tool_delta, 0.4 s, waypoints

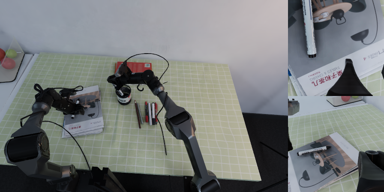R -165 707 572, -90 36 23, 28 8 96, 14. L -325 795 421, 29 94 17, 95 -27 -13, 40. Camera 910, 1 83 55, 100 -2 0

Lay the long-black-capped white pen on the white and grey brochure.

R542487493498507511486 L497550487478518503501
